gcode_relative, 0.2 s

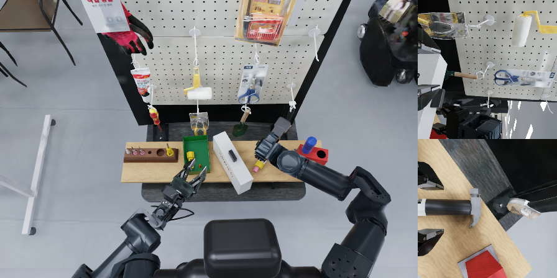R 497 -178 222, 32 -22 -92, -61 -79 -2, 56. L 397 100 331, 81 -58 4, -58 -81 0, 43. Camera 15 48 1322, 44 1 -90, -1 -100 -2

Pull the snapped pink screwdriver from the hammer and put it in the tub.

T1 G91 G1 X1.6 Y2.0 Z-3.5 A-0.3 B1.7 C-0.5 S55.7
T2 G91 G1 X-0.3 Y-0.4 Z0.3 A0.0 B0.2 C-0.2 S42.9
